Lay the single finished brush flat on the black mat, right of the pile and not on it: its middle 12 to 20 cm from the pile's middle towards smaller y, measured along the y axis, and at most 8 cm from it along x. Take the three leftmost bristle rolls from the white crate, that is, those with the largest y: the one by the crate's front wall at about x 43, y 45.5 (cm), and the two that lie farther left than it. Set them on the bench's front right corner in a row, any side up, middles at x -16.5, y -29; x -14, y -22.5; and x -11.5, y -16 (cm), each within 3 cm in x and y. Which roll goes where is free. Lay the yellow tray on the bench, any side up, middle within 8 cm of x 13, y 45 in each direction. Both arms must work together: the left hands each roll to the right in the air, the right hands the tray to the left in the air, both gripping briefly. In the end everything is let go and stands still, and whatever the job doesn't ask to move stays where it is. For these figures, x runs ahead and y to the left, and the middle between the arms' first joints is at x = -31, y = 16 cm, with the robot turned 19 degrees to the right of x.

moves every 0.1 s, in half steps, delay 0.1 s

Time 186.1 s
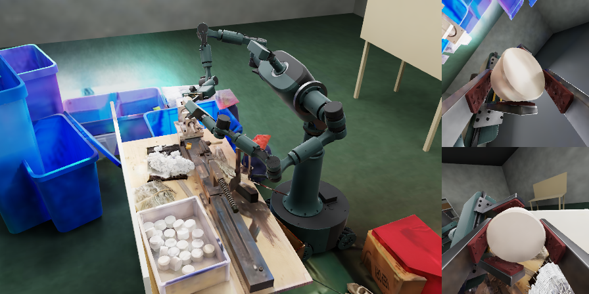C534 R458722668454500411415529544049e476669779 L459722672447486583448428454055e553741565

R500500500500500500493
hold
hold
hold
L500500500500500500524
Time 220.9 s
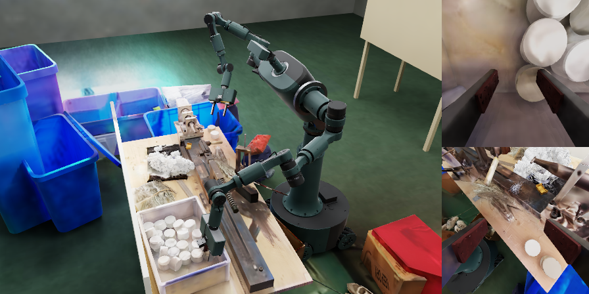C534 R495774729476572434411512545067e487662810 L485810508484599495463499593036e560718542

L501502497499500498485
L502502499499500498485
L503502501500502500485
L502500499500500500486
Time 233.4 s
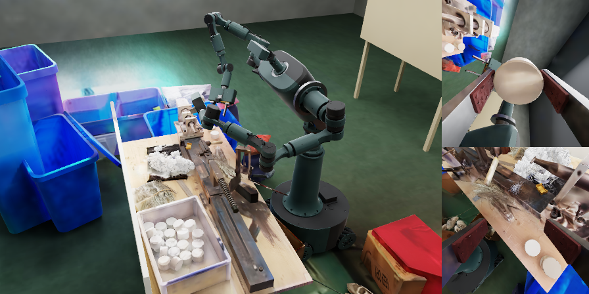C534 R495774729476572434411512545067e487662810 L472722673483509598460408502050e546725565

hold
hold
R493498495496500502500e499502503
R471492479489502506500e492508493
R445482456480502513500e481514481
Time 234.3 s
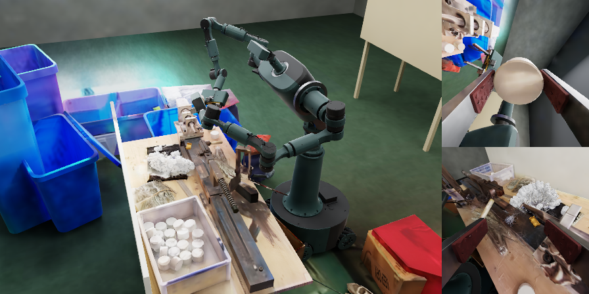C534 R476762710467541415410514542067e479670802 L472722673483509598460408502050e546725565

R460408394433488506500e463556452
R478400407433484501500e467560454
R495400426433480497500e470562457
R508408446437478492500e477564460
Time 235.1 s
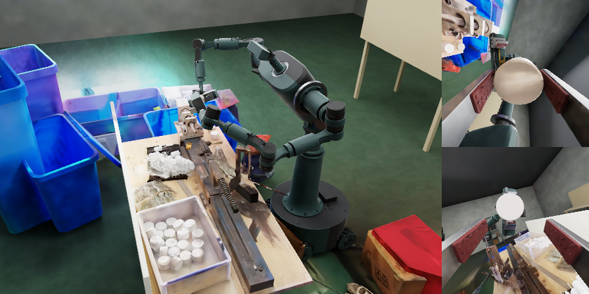C534 R473727684490460409408538493067e469692786 L472722673483509598460408502050e546725565

R504492500493498499500e498508496
hold
hold
hold
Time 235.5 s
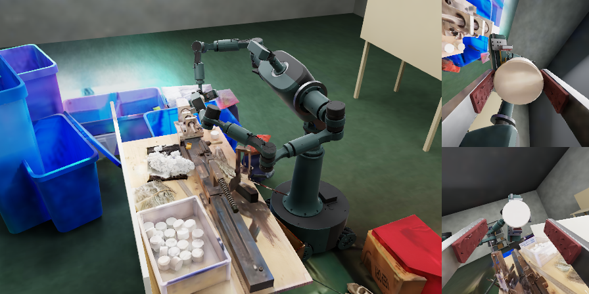C534 R474725683491457410408539491067e468694782 L472722673483509598460408502050e546725565

hold
R497490472e501494484
R494470420e500486453
R496466412e500484448
R502480456e500490475
R503496492
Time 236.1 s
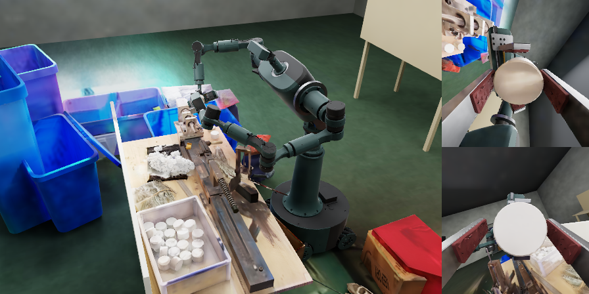C534 R474720671492456411408538490067e468693777 L472722673483509598460408502050e546725565

hold
hold
hold
R500500500500498500493
R500500500502498499493
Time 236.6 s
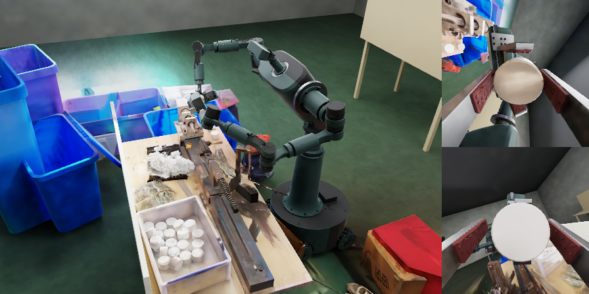C534 R474720671492456410408539490062e468693777 L472722673483509598460408502050e546725565

R500500500500500500485
R500500500500500500485
R500500500500500500485
R498500501500500500485
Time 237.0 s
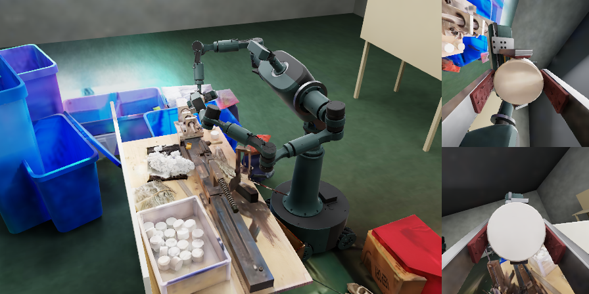C534 R473720671491457410408539490049e469692777 L472722673483509598460408502050e546725565

R500500500500500500485
R500500500500500500493
R500500500500500500493
R500500500500500500493
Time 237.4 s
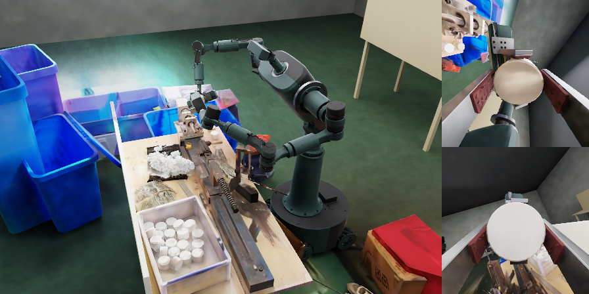C534 R473720671491457410408539490049e469692777 L472722673483509598460408502050e546725565

hold
hold
hold
L500500500500500500529
L501500502500500500529
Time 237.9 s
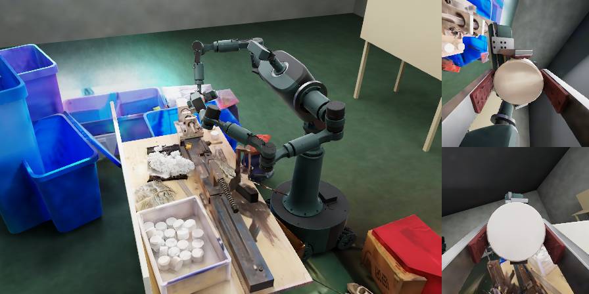C534 R473720671492457410408539490049e469692777 L472722673483509598460408502062e546725565

L500500500500500500517
hold
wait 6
R498502501505502502490e501492506
R493504504514510506490e505470518
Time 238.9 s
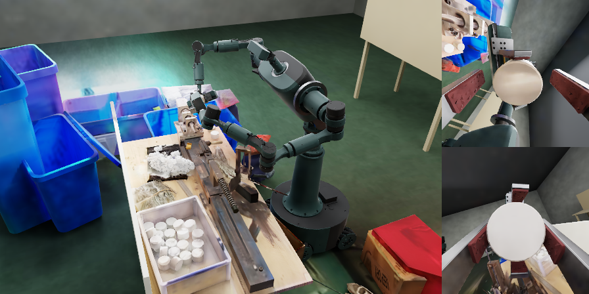C534 R473720671491458410408539491049e469690779 L472722673483509598460408501078e546725565

R487508514528518510490e511446535
R489514526541522513490e520426555
R495516539549524515490e529416568
R512520553555520514490e540410576
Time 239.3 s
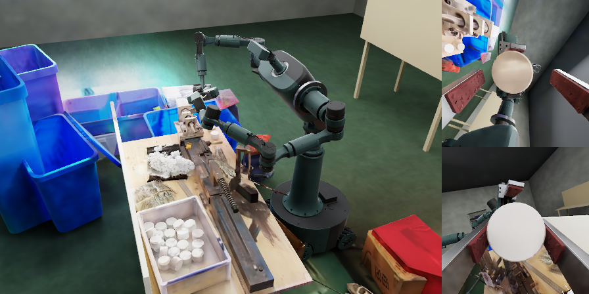C534 R472723676479484403405527516049e473678788 L472722673483509598460408501078e546725565

R534518561555514510490e552414581
R555518566548508506490e555426579
R571514562542502503490e559440573
R578506554534496500490e555454566
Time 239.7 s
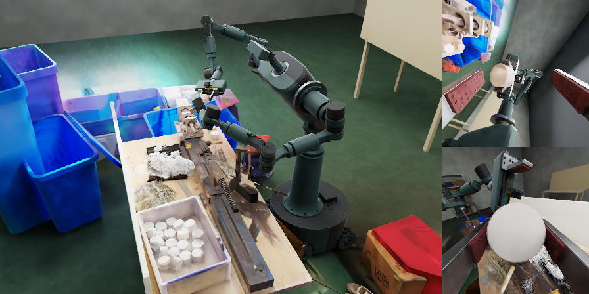C534 R483729690473520406405512530049e483663804 L472722673483509598460408501078e546725565

R571502540524494499490e546468553
R543498522513496500490e527484529
R517498507e511494512
hold
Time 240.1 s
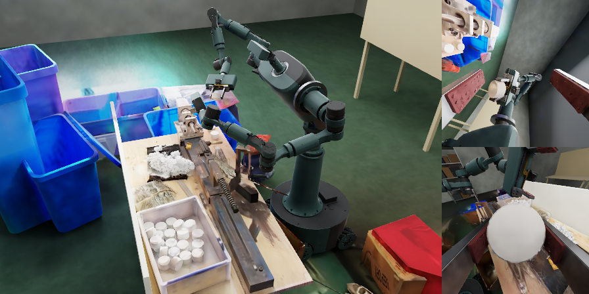C534 R493729695476532408404509528049e490657811 L472722673483509598460408501078e546725565

hold
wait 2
R494542506509502495490e487506484
R484650522535504486490e455524431
R485762553563502483490e427554374
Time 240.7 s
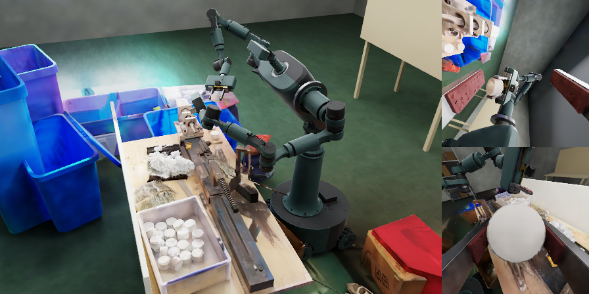C534 R490751699476549416406509532049e483664799 L472722673483509598460408501078e546725565

R506818589577498484490e418590335
R530804613578492488490e434614327
R542738605562486492490e464610354
R531640567537488497490e485576408
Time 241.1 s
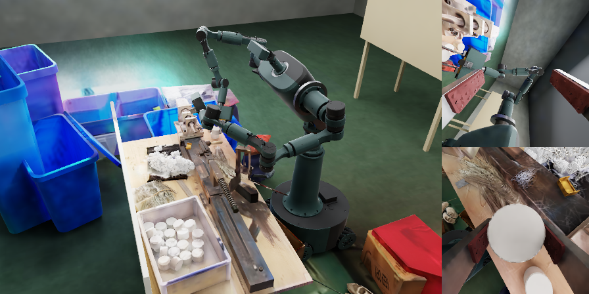C534 R494805718484583447405501530049e473677776 L472722673483509598460408501078e546725565

R515552528515494499490e497530465
R505510504
hold
hold
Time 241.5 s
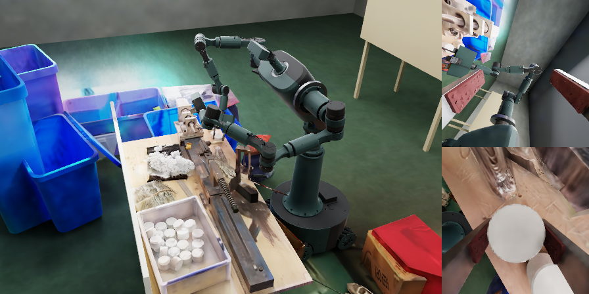C534 R496811722486587452404499528049e472685768 L472722673483509598460408501078e546725565

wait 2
R500504500
R500506500
R500506500
R500508500
R500508500
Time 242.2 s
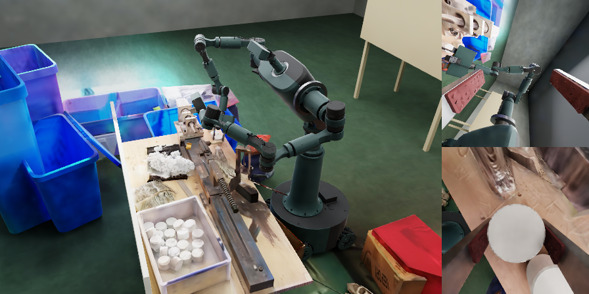C534 R496812722486587452404499527049e472686767 L472722673483509598460408501078e546725565

R500508500
R500508500
R500508500
R500508500
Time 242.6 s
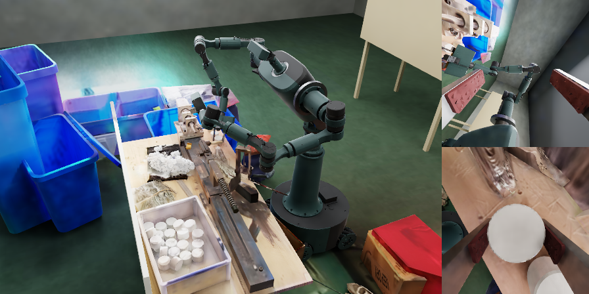C534 R496814722486587452404499527049e471687767 L472722673483509598460408501078e546725565

R500506500
R500506500
R500504500500500500519
R500502500500500500519
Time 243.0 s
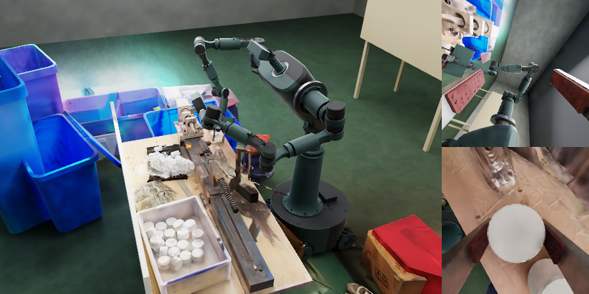C534 R496815722486587452404499527058e471689767 L472722673483509598460408501078e546725565

R500500500500500500509
hold
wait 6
L508508489505500497500e508518494
L524526460517500493500e534564475
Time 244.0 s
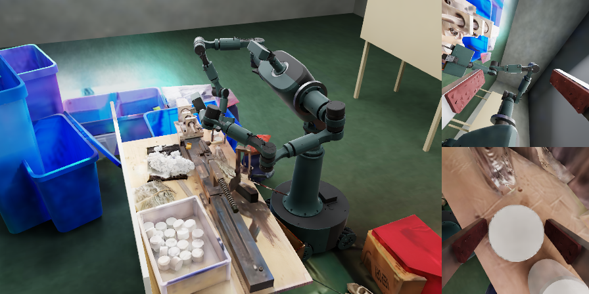C534 R496815722486587452404499527067e471689767 L473722673483508598460408500078e549730563

L539546428530498489500e567606460
L549560409535492489500e592624456
L549560409528490490500e599610461
L534544437519492492500e572570478
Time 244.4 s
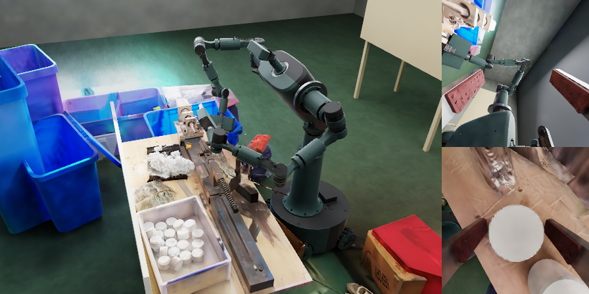C534 R496815722486587452404499527067e471689767 L482732655479487597454414478078e561746557

L514522475507496496500e532528492
L503504496
hold
hold
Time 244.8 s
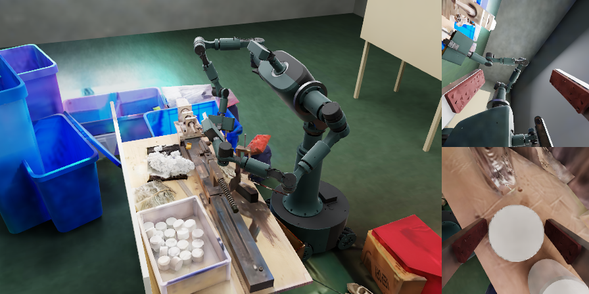C534 R496815722486587452404499527067e472687767 L485736652477484596453415475078e568753555

hold
R500488500501504497500e503484501
R499456503503512492500e514442504
R506418506506522486500e529394512
R516396509508530480500e546368519
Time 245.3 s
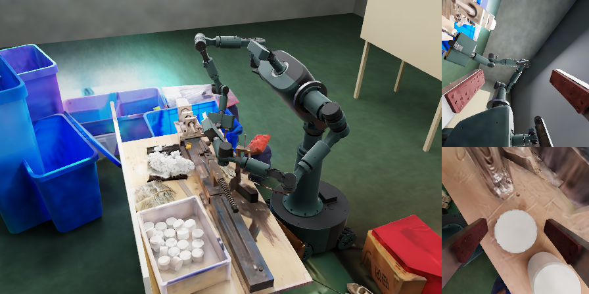C534 R497803723487589457408506539067e477674769 L485736652477484596453415475078e568753555

R527394513506530481500e560370523
R533408514506524486500e561390522
R521442509504516491500e544432515
R509480504503506496500e517476507
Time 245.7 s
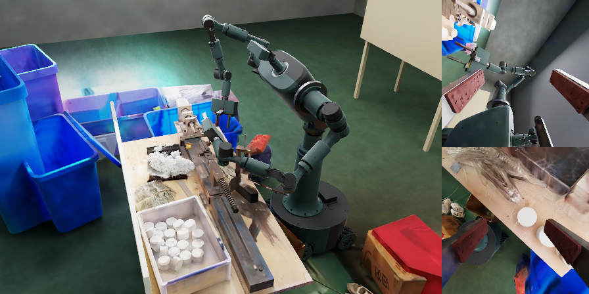C534 R503788725490592461416513553067e484657771 L485736652477484596453415475078e568753555

hold
hold
hold
hold
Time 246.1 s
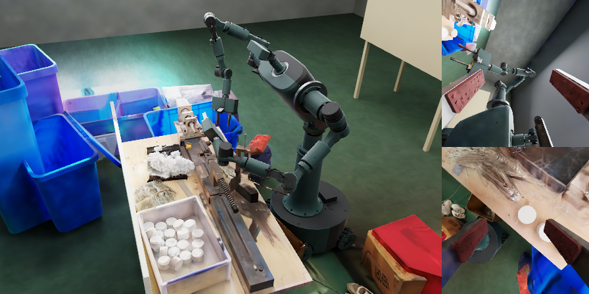C534 R502787725490592462417513554067e487653771 L485736652477484596453415475078e568753555

R493500495501498502500e503498496
R473498478503492505500e514486479
R451492458506484511500e530472455
R431480437509478518500e546460437
R420466422514478522500e559458428
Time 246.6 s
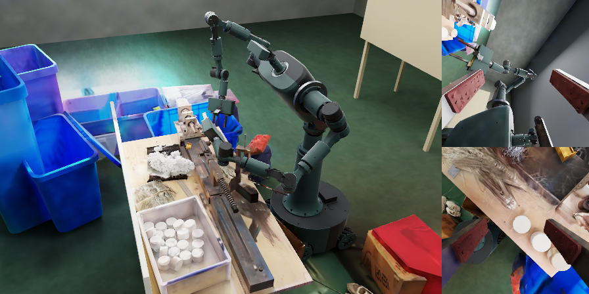C534 R493786717487593465411504546067e493649764 L485736652477484596453415475078e568753555

R419452411516480526500e568458428
R429442409516482526500e572464430
R445438414513488525500e568472441
R463446429510492519500e558480451
